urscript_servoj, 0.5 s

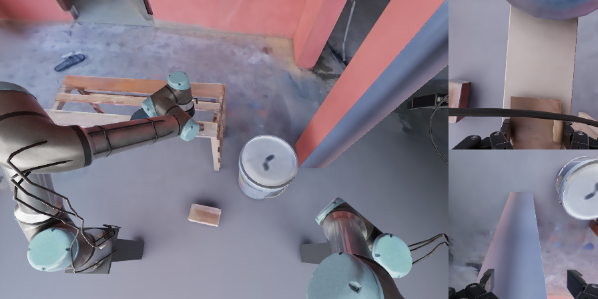R joints 45 -127 110 -96 -71 -41, 377 -565 871, 50 -3 -87, 1 100 -2, 88. L joints 47 -59 96 -126 -90 46, 550 166 471, 0 1 -100, 100 1 0, 62. Camera 2 -10 1339, 44 1 -90, 2 -100 0
servoj([0.7800, -2.2170, 1.9136, -1.6751, -1.2305, -0.7112]) # right
rq_move(0) # right
servoj([0.8137, -1.0358, 1.6681, -2.1964, -1.5677, 0.8025]) # left
rq_move(74) # left

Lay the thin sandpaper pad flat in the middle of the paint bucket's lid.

servoj([0.7325, -1.0793, 1.5224, -2.0085, -1.5680, 0.6509]) # left
rq_move(189) # left
